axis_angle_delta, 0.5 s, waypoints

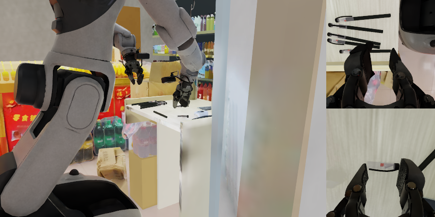R 399 20 14, -4 40 -92, 99 14 2, 48. L 259 189 121, 0 -53 -85, -100 1 0, 23. Camera -322 -981 265, 52 83 -21, 85 -53 0

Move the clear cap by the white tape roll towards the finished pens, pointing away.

right position: 0.0 -0.1 0.0; rotation: -0.49 0.75 -0.44 0.4; gripper: 4.0
left position: 0.0 0.0 0.0; rotation: 0.93 -0.02 0.38 0.1; gripper: 2.4
